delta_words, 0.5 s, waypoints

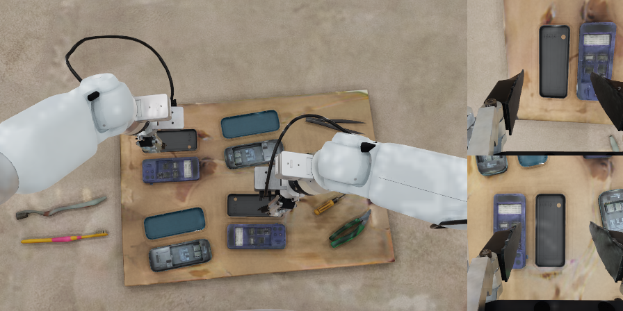R 53 1235 232, -45 89 -1, 1 1 100, 61. L -147 1232 366, 21 97 15, 4 14 -99, 61. Camera 1391, 0 97 25, 100 0 0

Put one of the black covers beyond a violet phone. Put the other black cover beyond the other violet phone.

done
